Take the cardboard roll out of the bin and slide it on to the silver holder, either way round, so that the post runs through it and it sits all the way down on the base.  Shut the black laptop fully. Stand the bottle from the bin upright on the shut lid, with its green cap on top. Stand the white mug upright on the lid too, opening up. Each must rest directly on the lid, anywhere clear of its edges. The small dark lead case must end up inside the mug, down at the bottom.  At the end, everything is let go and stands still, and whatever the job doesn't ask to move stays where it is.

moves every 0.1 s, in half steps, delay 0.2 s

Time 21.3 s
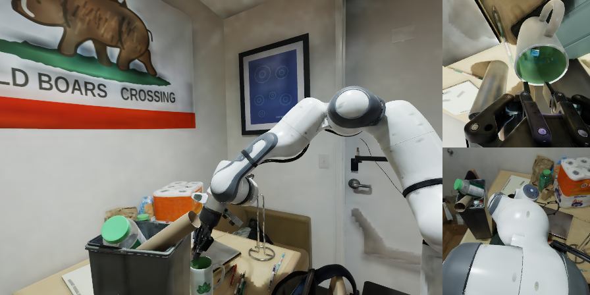C503 R473603435460591487537503407027e590485403

R523494487496500495500
R522494489
R518492491
R513492493
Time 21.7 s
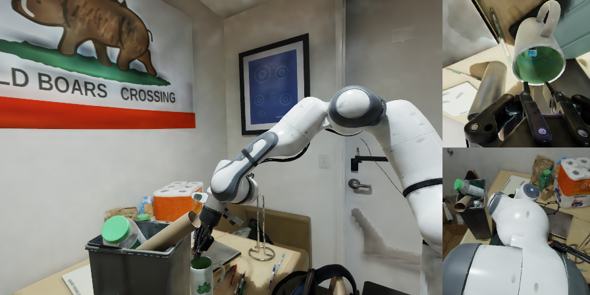C503 R474602435462591486537501407027e590484402

R507494495
R502496496
hold
hold
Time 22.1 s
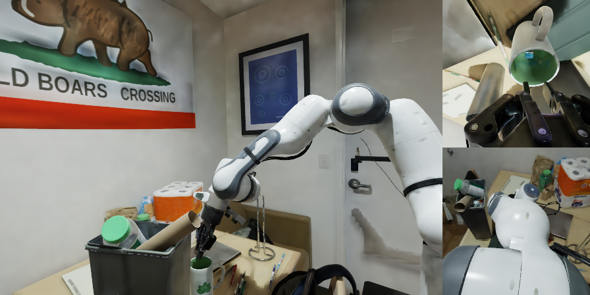C503 R476601434463592485537500407027e592483402

R496502500
R497502501
R496502500
R496502500
R497502501
R497502501
R497502501
R511500479504500488509
R527498458510500476509
R532512451512500472511
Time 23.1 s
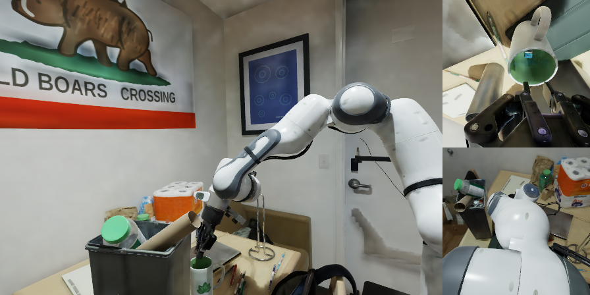C503 R476601433463592485537500407028e592483401

R532522456513500475500
R528540476511500483500
R522554496510502489500
R515564510507502495500
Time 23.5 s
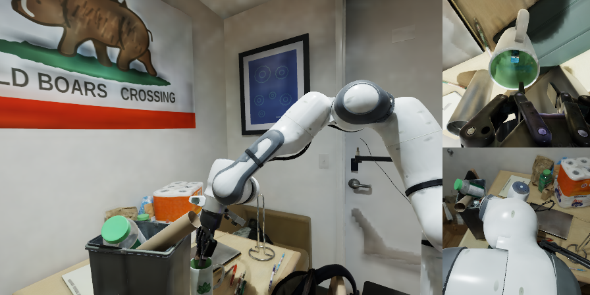C503 R479604426473595487537498407041e590482398

R504570513507500499500
R497556514507500499500
R494538512507500499500
R490518511506498501500
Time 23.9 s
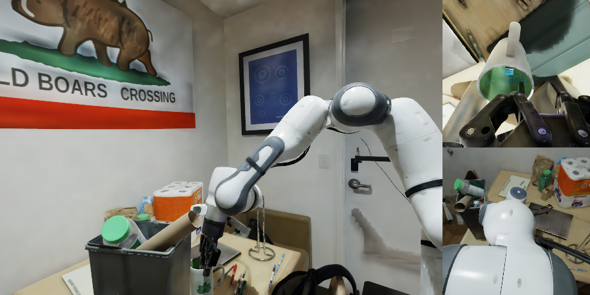C503 R482611425476596488536497407041e589483398

R488506510506498501500
R488502510508498502500
R488502510508498502500
R489504508506500501460
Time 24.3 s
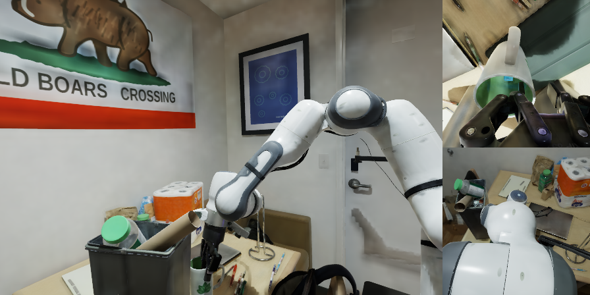C503 R482614425477597488536497407041e587485399

R493504505503500499460
R495504504500500500462
R495502504500500500473
R496502503500500500483
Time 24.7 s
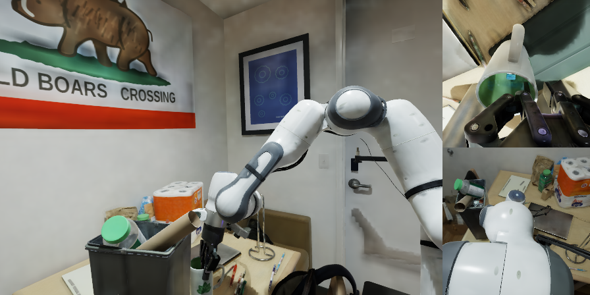C503 R482614425476597491537500407022e586485398

R498504499500500500490
R498504499500500500490
R498504499500500500490
hold
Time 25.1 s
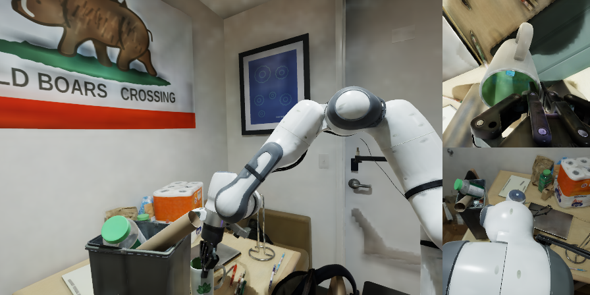C503 R481614426476597491537500407010e586485398

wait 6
R501468503
R502434505
R505422555
R510410602
R518416652
R523428679
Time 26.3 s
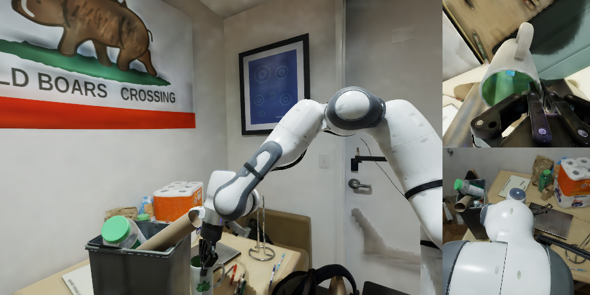C503 R480612429477597491536500407010e587485399

R522444687
R513456683496496503490
R504462678496494503490
R499462678495494504490
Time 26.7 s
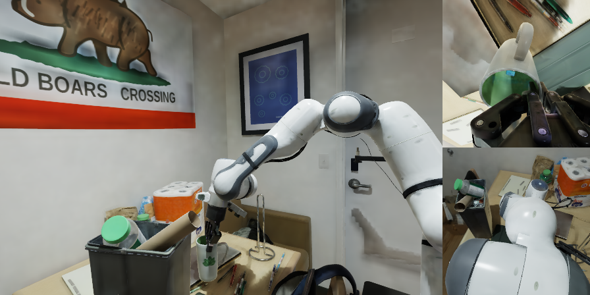C503 R485606455477597493534501406010e589487406

R496460681497492505490
R497458683497492505490
R493478659498492504490
R491500633500494504490
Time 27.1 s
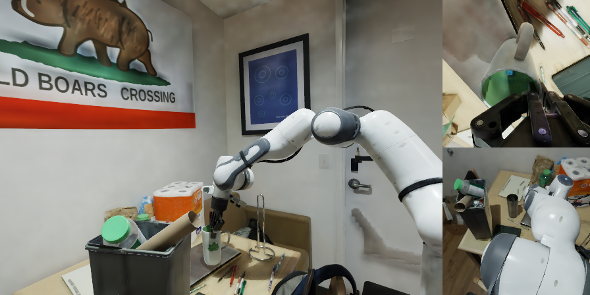C503 R488606481478597492534500406010e587496416

R487510586500494504490
R485510546500494504490
R486498522498492504490
R490490511498492504490
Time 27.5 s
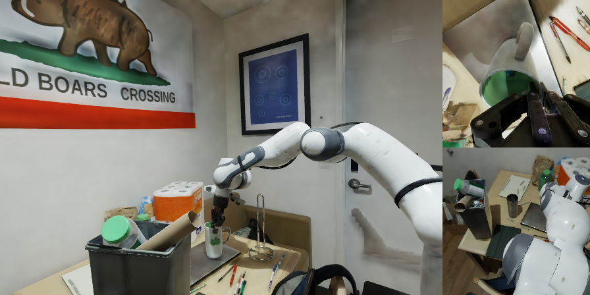C503 R488611499478597492534500406010e585508425

R494498503498492504490
R496508503498494504491
R497506501498494504491
R497506501498494504491
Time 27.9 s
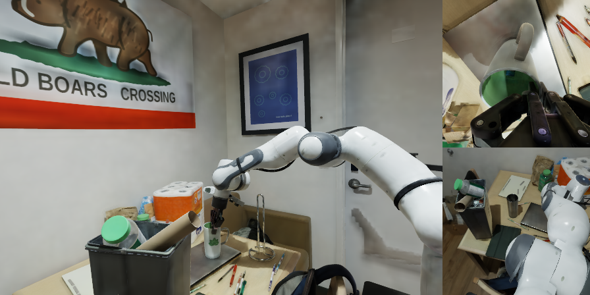C503 R487612501477597493534501406010e584511426

R497506501498494504491
R497506501498494504491
R497506501498494504537
R497506501498494504537
R497506501498494504536
R496494503500494504525
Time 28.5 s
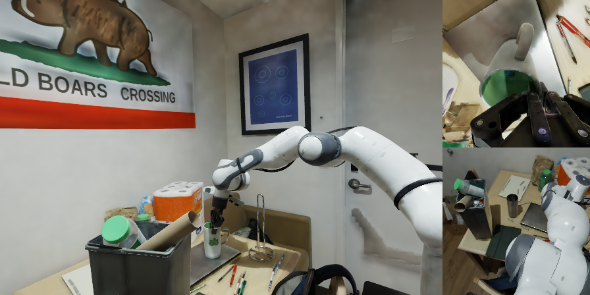C503 R487613501477597492534501406015e583512426

R495478504500496504516
R496472503500496504506
R498476499
R505486496
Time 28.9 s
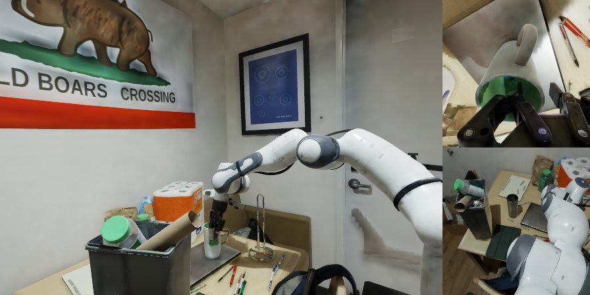C503 R487615501477597492536501407046e583514427

R508492493
R509496491
R507496490
R506498489
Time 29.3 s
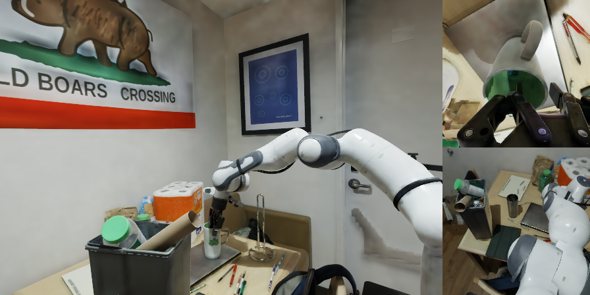C503 R486613502475597492537502407046e583513427

R505498491
R504500493
R505502496
R505502496
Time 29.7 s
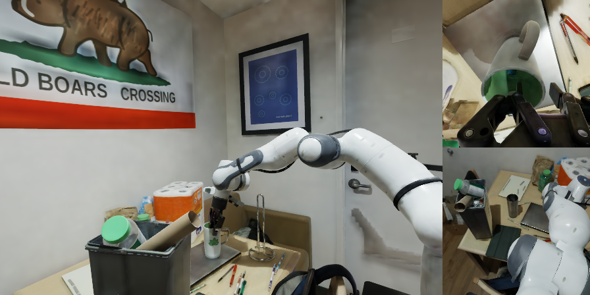C503 R486613502476597491537501407046e584513427

R504502497
hold
hold
R500500504
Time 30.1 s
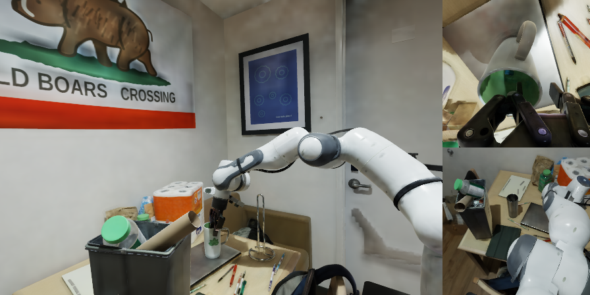C503 R487613501476597491537500407046e584512427

R500500504
R498500504
R498502504
R498502504
R498502504
R498502504
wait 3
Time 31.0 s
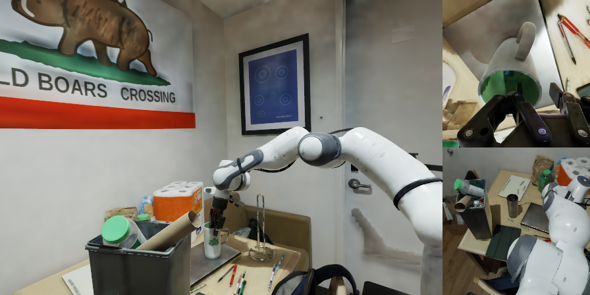C503 R487613501476597491537501407046e584512427

R499468502
R499434502
R498392495
R498362486
R487362443501506498500
R474374403504510500500
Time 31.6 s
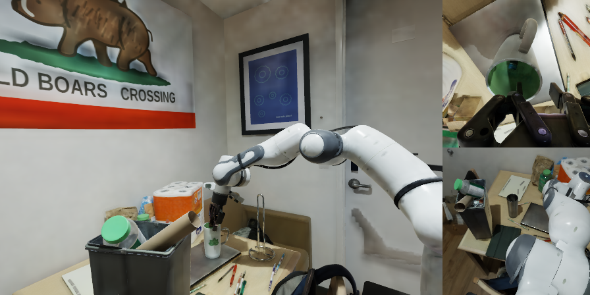C503 R486605502475596492537502407046e585508425

R462394361506514501505
R459410336506518501505
R465416330510520503507
R472416334510520503500
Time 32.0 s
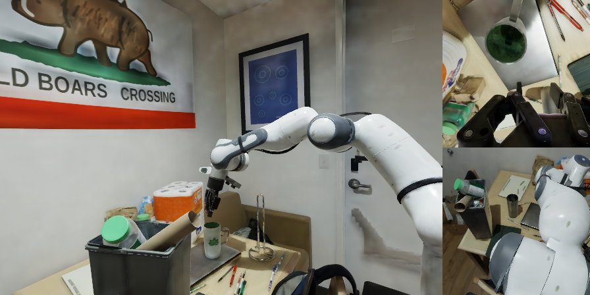C503 R480585491472596496535506407049e587497416

R478416339512520504505
R480416345514522503500
R478416348516522504505
R475416349518522505500
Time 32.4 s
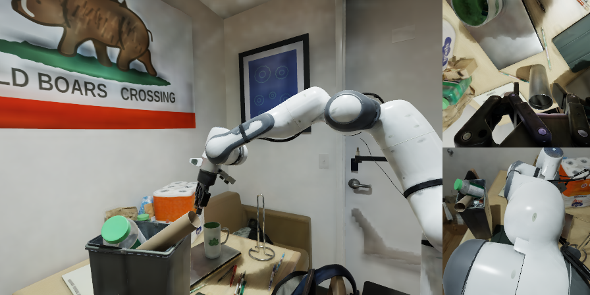C503 R472572466468595502527511404056e590484402

R474416351520524506505
R472414355519524508500
R470414355520526508505
R468414359519526510500
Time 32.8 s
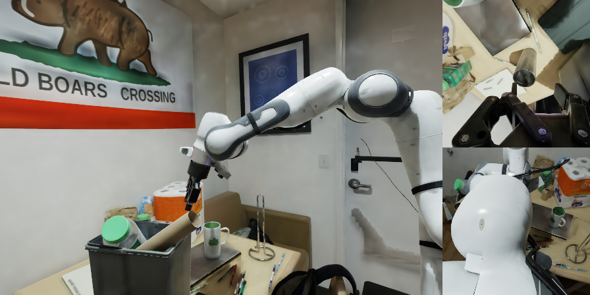C503 R465560442466593512518519404061e595476389

R466414358521528511505
R465414360521528511500
R466416358521530511505
R463416359523532512500
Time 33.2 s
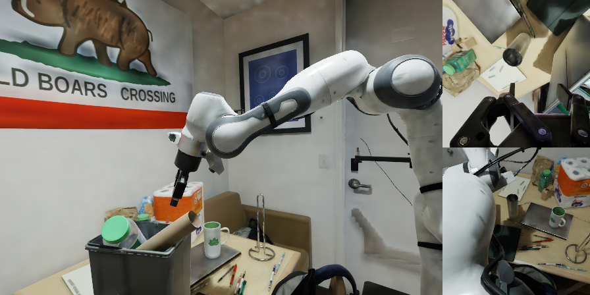C503 R459547419462589524507529404066e599473379

R455420357525536513506
R448426358527538517500
R439448353532544521509
R429470352535548523506
